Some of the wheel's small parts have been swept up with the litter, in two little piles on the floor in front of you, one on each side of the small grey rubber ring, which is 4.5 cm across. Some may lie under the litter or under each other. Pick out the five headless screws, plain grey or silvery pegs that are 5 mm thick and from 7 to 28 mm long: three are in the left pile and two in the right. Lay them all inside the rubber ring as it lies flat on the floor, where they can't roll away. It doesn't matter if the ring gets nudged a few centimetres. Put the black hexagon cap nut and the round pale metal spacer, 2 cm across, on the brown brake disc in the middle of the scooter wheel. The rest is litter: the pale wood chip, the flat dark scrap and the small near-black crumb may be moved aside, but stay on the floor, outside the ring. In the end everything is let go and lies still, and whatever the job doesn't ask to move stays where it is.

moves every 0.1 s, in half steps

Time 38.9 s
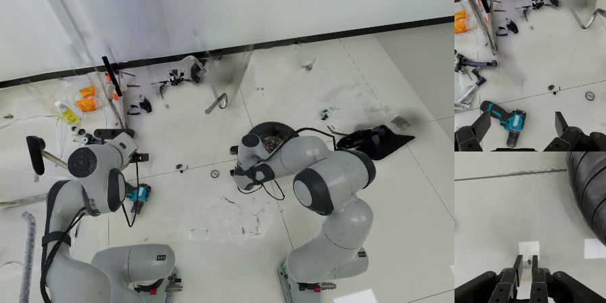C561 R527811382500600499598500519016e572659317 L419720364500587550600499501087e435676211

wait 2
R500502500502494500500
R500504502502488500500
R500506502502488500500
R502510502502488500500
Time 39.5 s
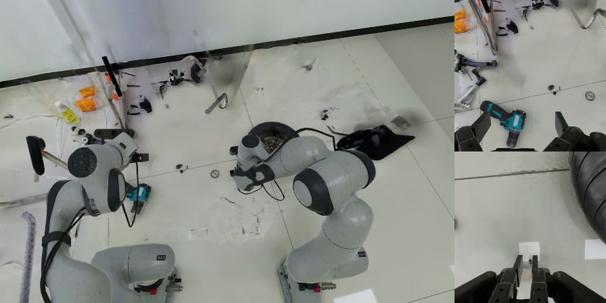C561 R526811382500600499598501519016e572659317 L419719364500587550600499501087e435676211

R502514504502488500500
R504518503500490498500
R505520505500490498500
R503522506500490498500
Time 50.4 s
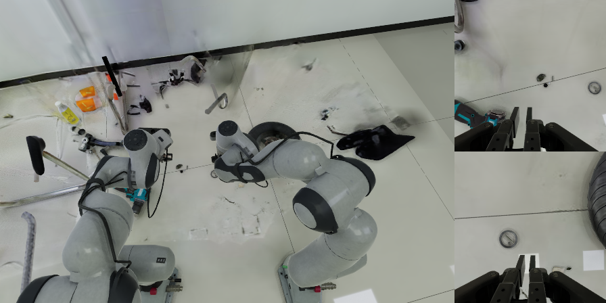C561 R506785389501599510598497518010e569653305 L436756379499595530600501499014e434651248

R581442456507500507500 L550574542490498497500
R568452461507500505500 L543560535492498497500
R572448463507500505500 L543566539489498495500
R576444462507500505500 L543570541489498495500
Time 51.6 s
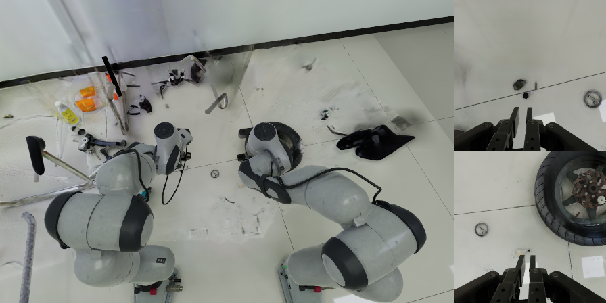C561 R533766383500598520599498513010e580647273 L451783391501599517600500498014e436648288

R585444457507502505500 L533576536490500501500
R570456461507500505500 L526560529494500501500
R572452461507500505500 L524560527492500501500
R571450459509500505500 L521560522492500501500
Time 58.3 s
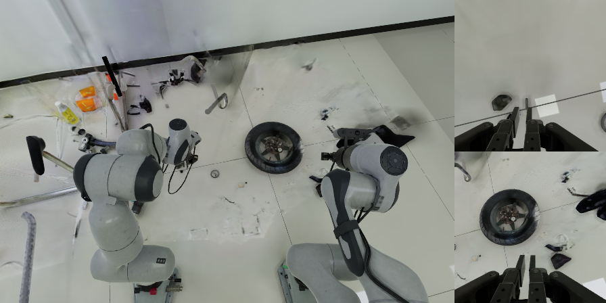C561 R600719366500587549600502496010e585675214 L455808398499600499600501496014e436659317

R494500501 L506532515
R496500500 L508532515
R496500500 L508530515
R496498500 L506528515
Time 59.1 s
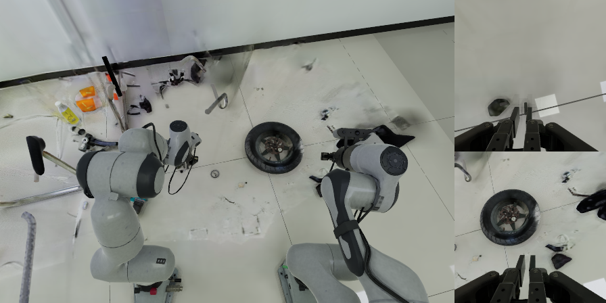C561 R600719366499587549600503496010e585675214 L455812398499600499600501496014e436661320

L506514513
L505512511
L503510510
L503510510
L503510508
L503510508
L503510508
L503510508
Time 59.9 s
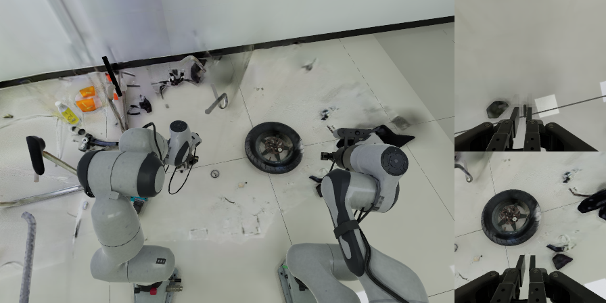C561 R600719366499587549600503497010e585675214 L455812398499600499600501496014e436661321

L503508508
L503508508
L503506506
L503504506
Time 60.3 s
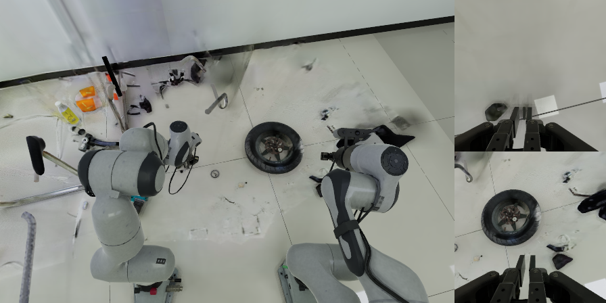C561 R600719366499587549600503497010e585675214 L456813399500600500600500496014e436662321

L502502504
L500502504
hold
hold
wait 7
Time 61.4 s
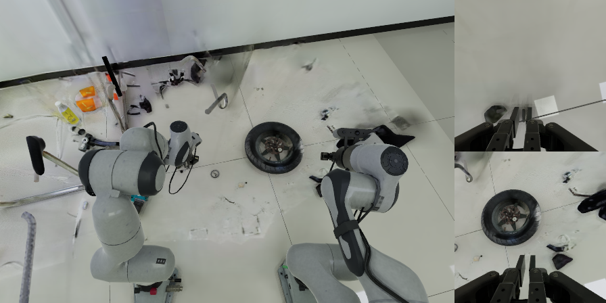C561 R600719366499587549600503497010e585675214 L456813400500600500600500495014e436662322

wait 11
L500500498
L500502498
L500504498
L500506498
L502506498
L502508498
L502508500
L502508500
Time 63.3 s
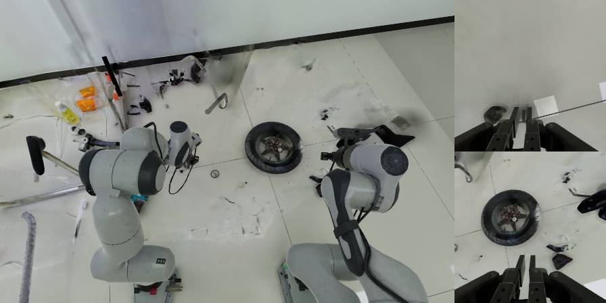C561 R600719366499587549600503497010e585675214 L456814400500600500600500495014e436662322

L500508500
L500508500
L500508500
L500508500
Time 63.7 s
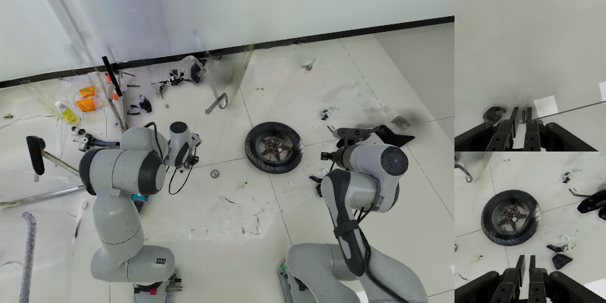C561 R600719366499587549600503497010e585675214 L456815400500600500600500495014e436662323

L502508500
L502508500
L502508500
L502508500
L502508500
L502508500
L502508500
L502508498
L500508498
L500508498
L500508498
L500508498
L500508498
L500508498
L500502498
L500496498
hold
L500498498
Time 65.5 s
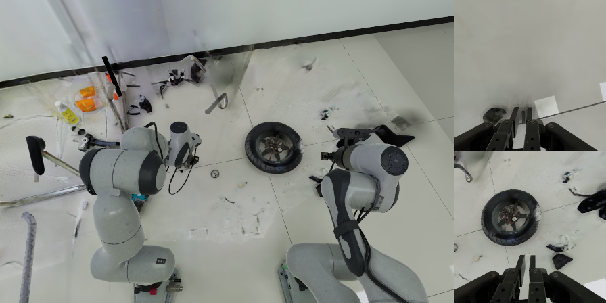C561 R600719366499587549600503497010e585675214 L456815400500600500600500495014e436662323

L500498498500498500486
L500498498500498500486
L500488498500498500487
L500478498
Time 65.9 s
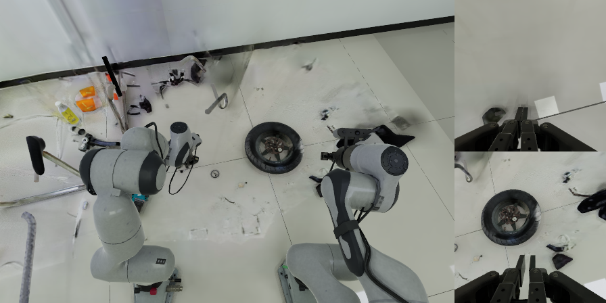C561 R600719366499587549600503497010e585675214 L456815400500600500600500495003e436662322

L502460498500488500500
L504440498500476500500
L529432490498462500497
L554426479498452500497
L579434468498448498497
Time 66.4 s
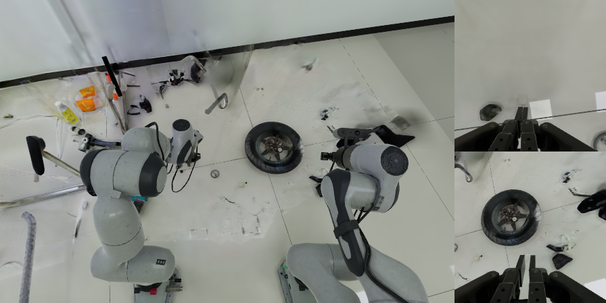C561 R600719366499587549600503497010e585675214 L460811401500600501599500510003e438661321

L594444462498450498497
L578456464496458499497
L574464465496458499497
L572468467496454499497
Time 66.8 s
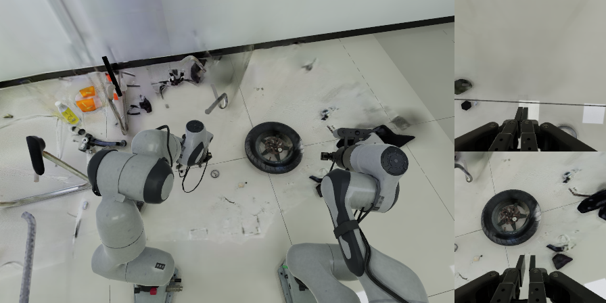C561 R600719366499587549600503497010e585675214 L474808398500600502596500530003e443660318

L557470473496460499497
L563472472496456499497
L563476474494454499497
L550478478494462499497
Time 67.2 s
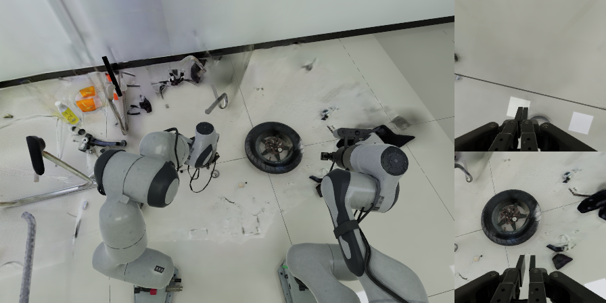C561 R600719366499587549600503497010e585675214 L483807395499600502588499547003e447660317

L548486480494462499497
L542494483496460499497
L536498485496460499497
L529506486496460497497
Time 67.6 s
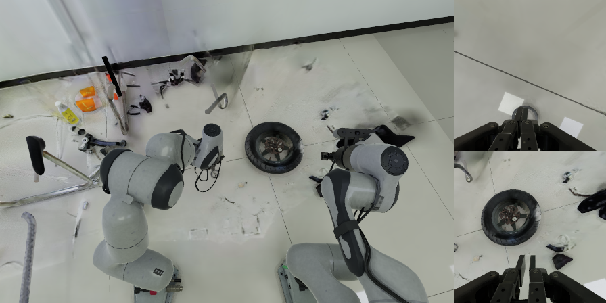C561 R600719366499587549600503497010e585675214 L489808393499600502579500561003e450661317

L521508491496462497497
L513508494496464497497
L512504499498470496497
L510504499498462496497
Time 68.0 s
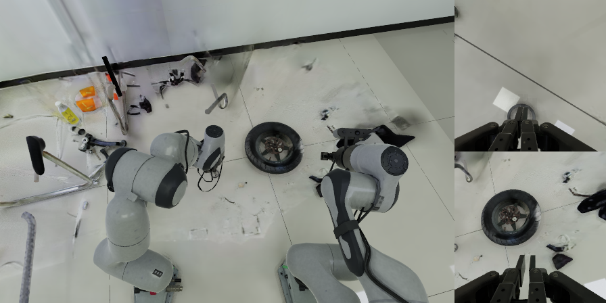C561 R600719366499587549600503497010e585675214 L490811393498600501570501572003e451663319

L510504499500454496497
L510500497500462496497
L510498497500474496497
L510494497498484496497
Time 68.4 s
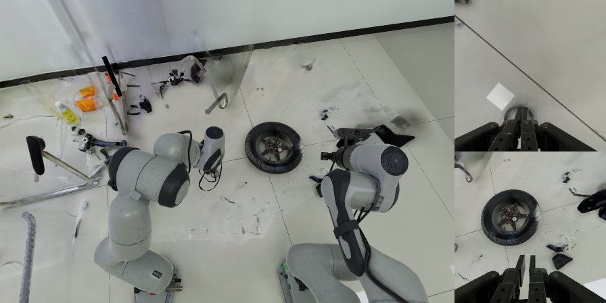C561 R600719366499587549600503497010e585675214 L491813393498600501559500580003e453664320

L510492497498488496497
L510490499498490496497
L510490497498492496497
L510490497498492496497
L510490497498492496497
L510490497498492496497
L510490497498492496497
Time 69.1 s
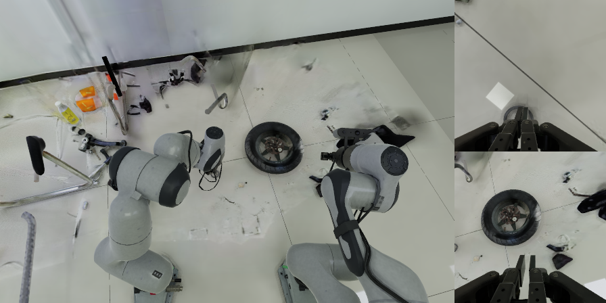C561 R600719366499587549600503497010e585675214 L491813393498600501558500581003e453664320

L510490497498492496497
L508490497498494496497
L504490498
L500492496
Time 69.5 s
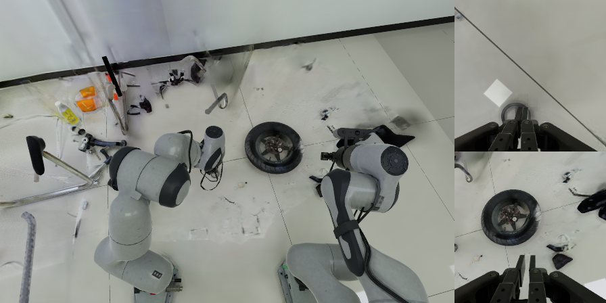C561 R600719366499587549600503497010e585675214 L492813393500600500556500583003e453664320

L500492496
L497494494
L497494494
L497494494
L497494494
L497494494
L497494494
L497494494
L498494496
L498492496
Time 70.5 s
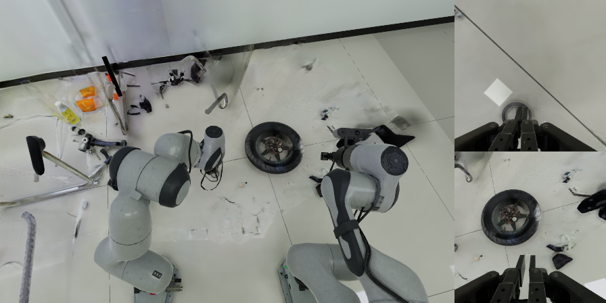C561 R600719366499587549600503497010e585675214 L492813393500600500555500583003e453664320

L498492498
L500492498
L500492498
L500492498500502500514
L500492498500502500511
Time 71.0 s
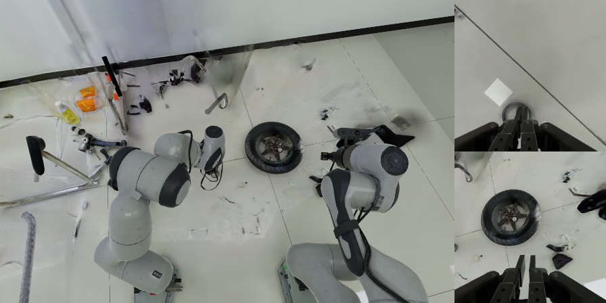C561 R600719366499587549600503497010e585675214 L492813392500600500555500583009e453664320

L500492498500502500511
L500492498
L500492498
L500492498
L500492498
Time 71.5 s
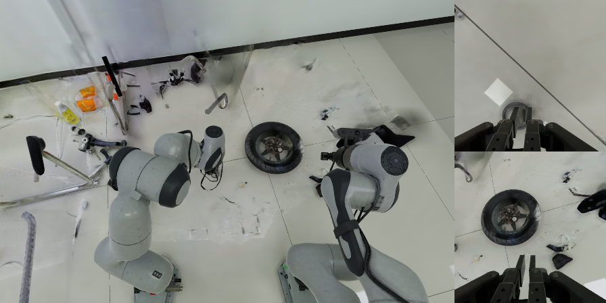C561 R600719366499587549600503497010e585675214 L492813392500600500555500583014e453664320

L498494498
L498496498
hold
L492488499500492500500
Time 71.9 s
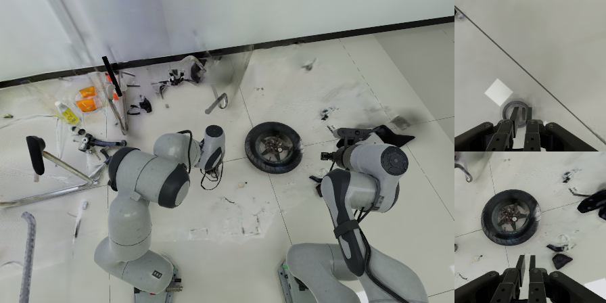C561 R600719366499587549600503497010e585675214 L492812393500600500556500583014e453663319

L486478500500486500500
L458472505500472500500
L429470511500460500500
L435480508502466502500
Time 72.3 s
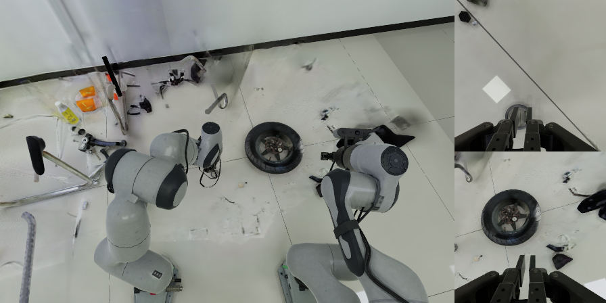C561 R600719366499587549600503497010e585675214 L488808394500600499547500588014e451662318

L420488508502468502500
L418494506500468500500
L410496507500466500500
L401498510500464500500
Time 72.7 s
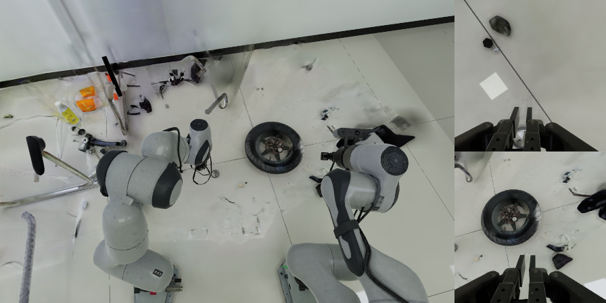C561 R600719366499587549600503497010e585675214 L476807396500600499535501594014e448660317

L397496513502462500500
L401496512502462500500
L407498512502462500500
L419498510502464502500
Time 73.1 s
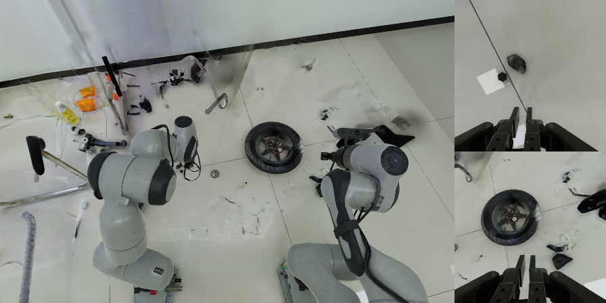C561 R600719366499587549600503497010e585675214 L461806399500600499519501598014e444659317

L431500509502466502500
L452502504502472502500
L462504503502474500500
L466506502502474500500
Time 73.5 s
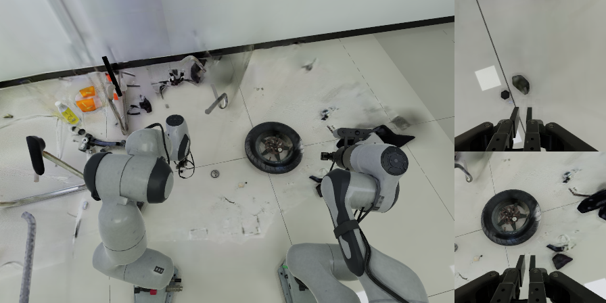C561 R600719366499587549600503497010e585675214 L454806400500600499507501600014e442659317

L468508502502474500500
L468508502502476502500
L470508504502478502500
L478508503502482502500
